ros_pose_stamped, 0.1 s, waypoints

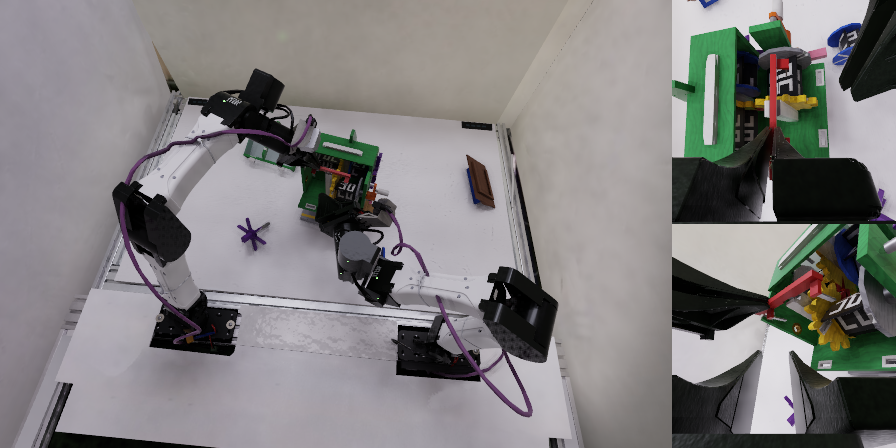R 256 -4 248, 98 20 1, 13 -56 -82, 27. L 337 33 266, -3 -85 -52, -95 19 -26, 6. Camera -161 -50 922, 47 3 -88, 10 -99 2
right_pose: {position: {x: 0.2561, y: -0.0036, z: 0.2482}, orientation: {x: -0.654, y: 0.259, z: -0.594, w: 0.391}}
right_gripper: {position: 0.0267}
left_pose: {position: {x: 0.3367, y: 0.0328, z: 0.2664}, orientation: {x: 0.501, y: -0.713, z: 0.390, w: 0.298}}
left_gripper: {position: 0.0055}

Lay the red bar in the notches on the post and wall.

right_pose: {position: {x: 0.2556, y: -0.0034, z: 0.2486}, orientation: {x: -0.657, y: 0.262, z: -0.588, w: 0.392}}
right_gripper: {position: 0.0272}
left_pose: {position: {x: 0.3397, y: 0.0321, z: 0.2597}, orientation: {x: 0.547, y: -0.683, z: 0.323, w: 0.362}}
left_gripper: {position: 0.0000}
